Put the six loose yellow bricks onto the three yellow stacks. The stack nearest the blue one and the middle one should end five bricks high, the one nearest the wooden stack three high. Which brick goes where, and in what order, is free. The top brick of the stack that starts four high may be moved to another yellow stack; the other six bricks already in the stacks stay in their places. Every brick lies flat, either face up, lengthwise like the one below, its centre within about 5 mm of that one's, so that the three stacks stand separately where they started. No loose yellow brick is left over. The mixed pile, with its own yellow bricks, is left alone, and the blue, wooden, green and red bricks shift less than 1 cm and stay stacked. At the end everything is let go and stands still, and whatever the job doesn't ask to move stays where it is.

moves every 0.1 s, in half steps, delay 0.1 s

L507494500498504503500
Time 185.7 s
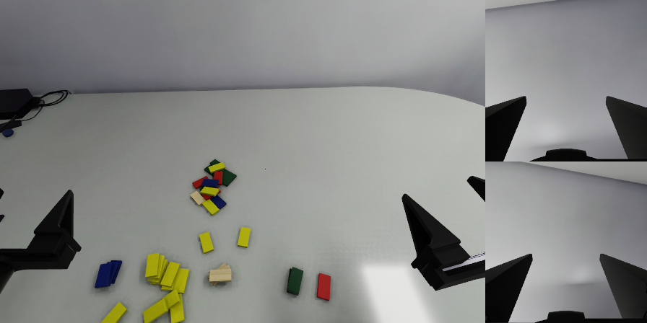C545 R560561299480503598403511480088 L427563301496501600401489496088

L512486500497506505500
L527504502482514510487
L542522505470520514487
L555550503456528522480
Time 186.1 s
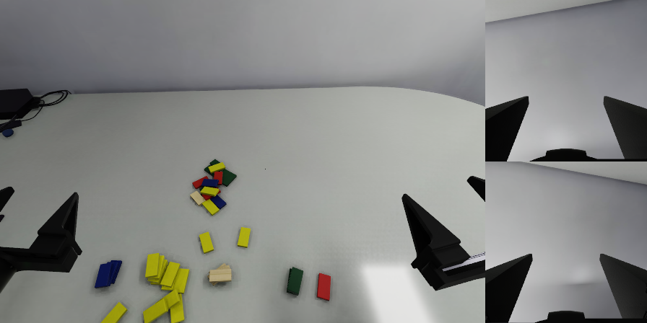C545 R560561299480503598403511480088 L430565301502510600401484504080

L563564501446534526486
L566582492437538529477
L570590482432542533483
L566598466426546536478
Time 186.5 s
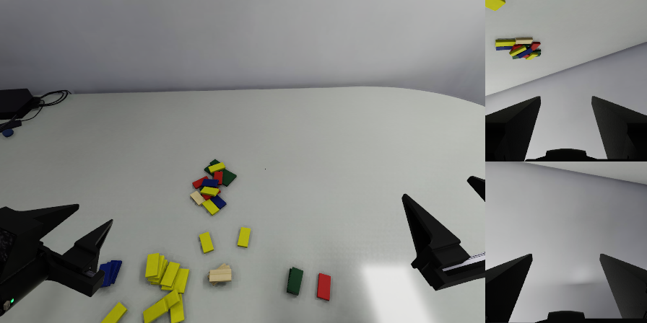C545 R560561299480503598403511480088 L442580300519549585410473535052

L562600453425548538485
L548594445427546537492
L541588438431546535500
L530572441441538531500
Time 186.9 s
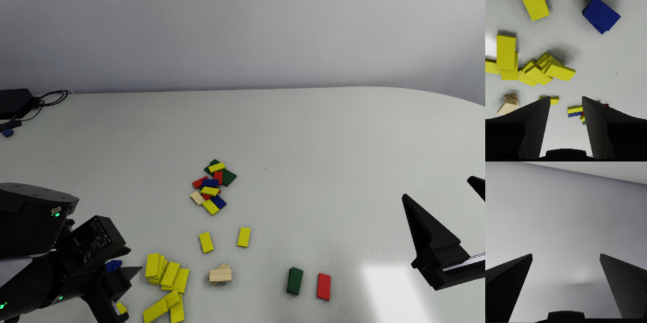C545 R560561299480503598403511480088 L453600289522588542435481574035

L520560444447534528500
L513538461462524519500
L509524475475516513500
L505508491490508505500
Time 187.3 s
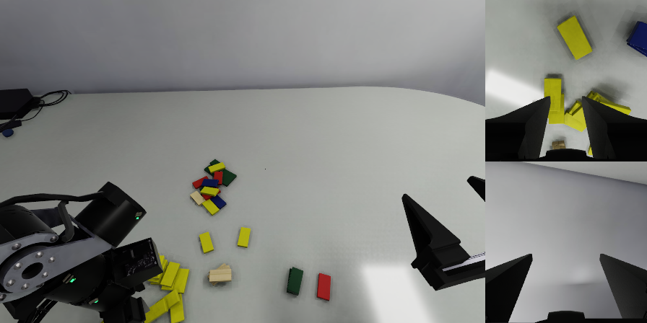C545 R560561299480503598403511480088 L455611278511599507454499589034

L506502499
L503498502
L502498504
L502498504
L502498504
L502498504
L503498502
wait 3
L509504496500496500500
L517510492501494498500
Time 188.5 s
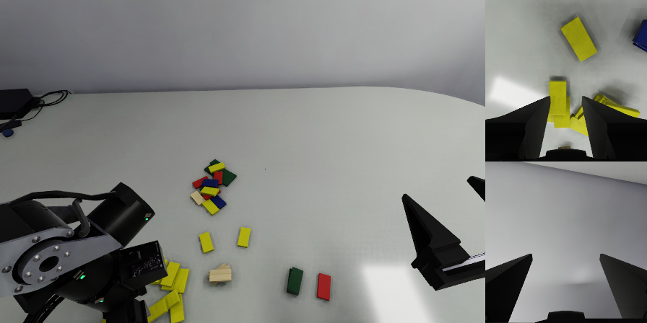C545 R560561299480503598403511480088 L456612277509600503455501589034

L519520493503494499500
L512526491
L503526492
L496522495
